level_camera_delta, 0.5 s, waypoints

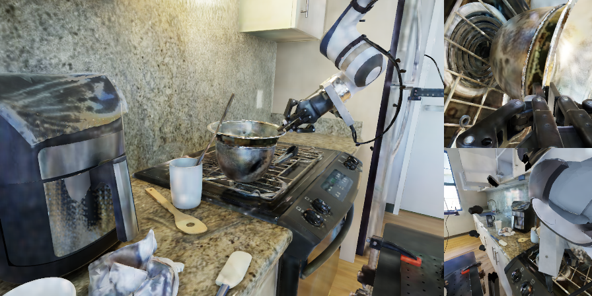R 192 160 839, -78 62 -3, -62 -78 -4, 10. Camera 355, 0 25 97, 100 -2 0

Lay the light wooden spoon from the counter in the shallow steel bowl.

R502499499500500500527
